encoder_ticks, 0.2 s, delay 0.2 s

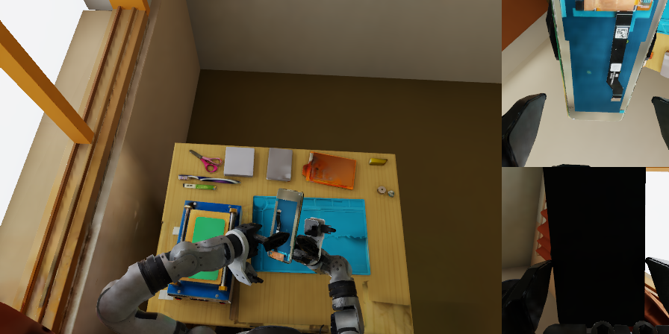R joints -31 -13 6 28 85 62 73, 264 -24 229, 16 62 77, 30 71 -63, 76. L joints -129 84 -102 -31 13 -20 -21, 263 11 274, 47 -69 -55, 34 72 -61, 81. Camera 48 44 1086, 41 3 -91, 7 -100 0
1695,1902,2115,2365,3015,2756,2874,76,584,3007,884,1696,2197,1818,1807,81

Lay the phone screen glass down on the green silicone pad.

1694,1905,2118,2360,3017,2751,2872,65,583,3012,885,1698,2196,1820,1807,81
